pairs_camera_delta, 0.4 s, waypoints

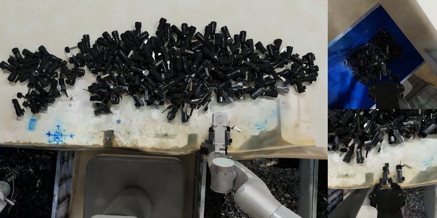R 163 118 1264, 2 -26 97, 100 4 -1, 29. L -561 244 1382, -14 -18 98, 67 -74 -4, 29. Camera 1292, -1 -8 -100

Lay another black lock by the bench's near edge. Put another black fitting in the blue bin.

R: position x=+0 y=+0 z=+1 rotation rx=+0.2 ry=+0.3 rz=+0.8 grip=-29 | L: position x=+2 y=+14 z=+32 rotation rx=+0.0 ry=+0.0 rz=+0.5 grip=-29
